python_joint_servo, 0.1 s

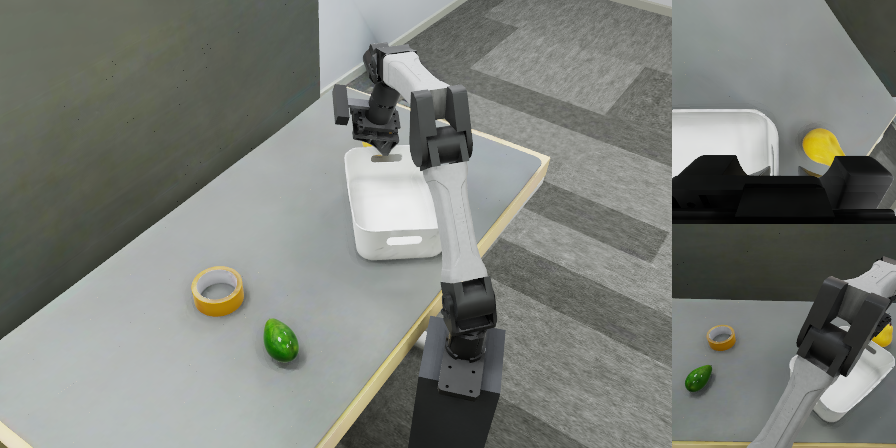R joints -61 134 125 -65 -9 -79, 237 -457 92, 27 -16 -95, 30 -92 24, 42. Camera 45 759 979, 18 -71 -68, -97 -25 0
arm.servo_j([-1.060, 2.338, 2.187, -1.141, -0.152, -1.383])
arm.gripper.move(0.042)

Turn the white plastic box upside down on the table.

arm.servo_j([-1.061, 2.353, 2.151, -1.137, -0.151, -1.376])
